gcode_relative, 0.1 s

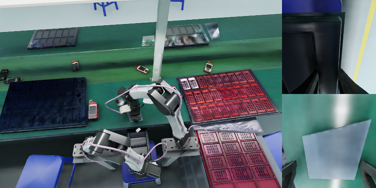R 209 -2 19, -13 -3 -99, 99 9 -14, 90. L -110 -19 -69, 0 1 -100, -100 -6 0, 26. Camera -197 -23 938, 53 -2 -85, -6 -100 -1

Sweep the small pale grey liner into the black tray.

T1 G91 G1 X-5.9 Y-0.5 Z0.3
T2 G91 G1 X0.0 Y0.0 Z0.0 A0.0 B0.0 C0.0 S0.0
